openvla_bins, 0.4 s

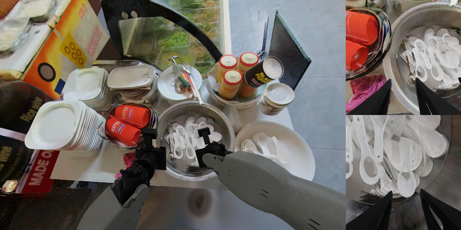R 149 168 626, 13 24 96, 96 -26 -7, 49. L -57 129 580, 18 -20 96, 98 3 -17, 41. Base. Camera 737, -14 -43 -89

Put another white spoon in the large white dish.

135 127 140 127 125 125 138 128 128 128 128 128 128 117 128 128 128
